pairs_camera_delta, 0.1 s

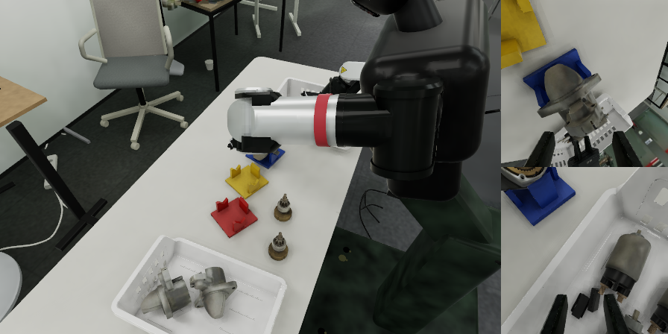R 257 -206 1334, -56 63 53, -18 -72 67, 35. L 34 -119 1138, 9 10 99, -50 -86 13, 57. Camera 913, 0 -68 -73

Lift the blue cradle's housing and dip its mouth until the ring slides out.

R: position x=+0 y=-4 z=-3 rotation rx=+0.2 ry=+0.0 rz=-0.1 grip=+1 | L: position x=+0 y=+1 z=+0 rotation rx=+0.9 ry=+0.7 rz=+7.7 grip=-1
